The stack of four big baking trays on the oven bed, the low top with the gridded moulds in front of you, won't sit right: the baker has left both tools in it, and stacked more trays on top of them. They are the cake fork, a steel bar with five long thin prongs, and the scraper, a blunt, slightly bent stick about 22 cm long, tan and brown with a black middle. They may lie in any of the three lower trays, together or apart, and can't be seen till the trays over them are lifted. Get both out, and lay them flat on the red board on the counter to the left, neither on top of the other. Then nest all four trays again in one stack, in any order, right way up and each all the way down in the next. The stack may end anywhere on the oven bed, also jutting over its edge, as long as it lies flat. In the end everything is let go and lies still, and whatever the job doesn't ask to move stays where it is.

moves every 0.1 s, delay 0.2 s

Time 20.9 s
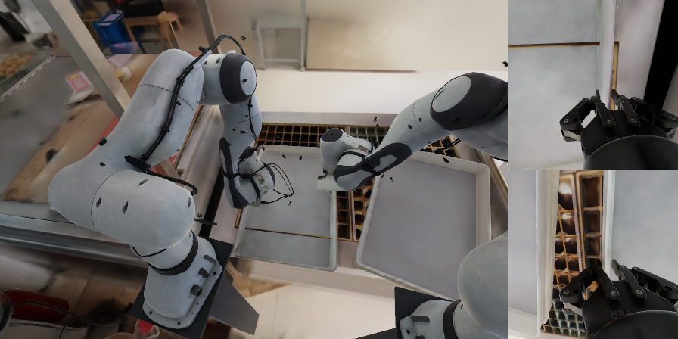C553 R560743392514599497403515518035e601592335 L462744388487599503403487519038e467581375

hold
hold
hold
hold
hold
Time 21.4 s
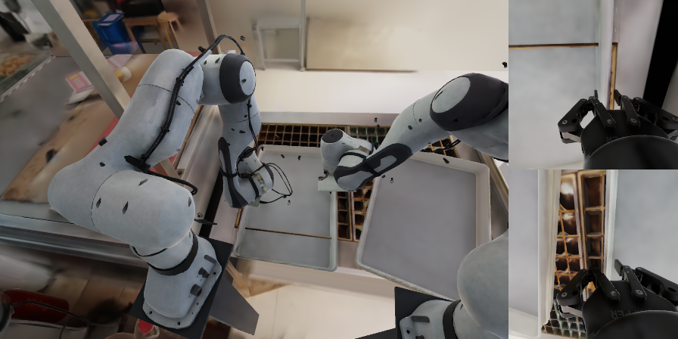C553 R561744392515599497403515518042e601591335 L461745388487599502403487518042e466580375

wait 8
R500493500 L500494500
R501487500 L501487500
R508473497 L508474497
R515465493 L514467494
R529462487 L528464490
R537465484 L536467487
R536473484 L537474488
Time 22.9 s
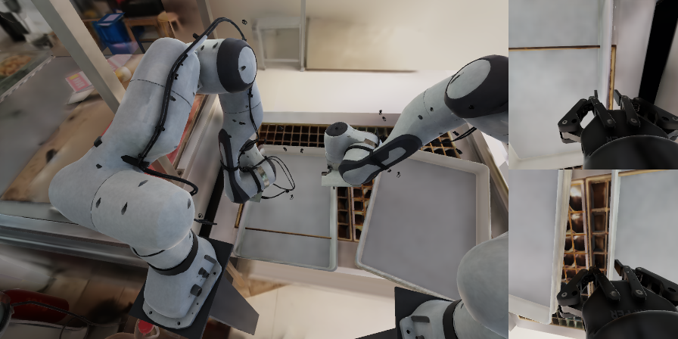C553 R565733392515599498403516518042e605582334 L466734387488599502402488518042e470570371

R530479487 L531480490
R526482488499500501500 L526484493
R515489493 L514490497e517490478
R518491491499501501500 L517492498501501500500e513492481
R521492488499501501500 L522493500501502499500
